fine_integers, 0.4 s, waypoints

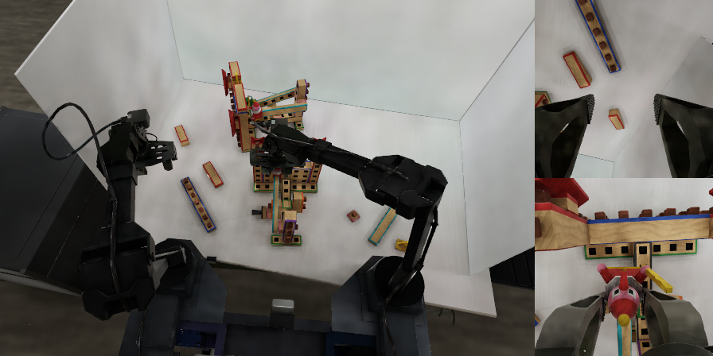R 297 31 177, 15 0 -99, 1 -100 1, 33. L 232 356 258, 20 3 -98, -26 97 -3, 55. Camera -197 31 996, 50 3 -87, 7 -100 1
29685,3150,17670,31275,217,2323,3312,23186,35646,25829,-3882,29174,8,5521

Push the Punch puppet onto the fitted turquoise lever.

30109,4141,19413,31633,456,2881,0,23355,36095,26449,-4224,29047,398,5524
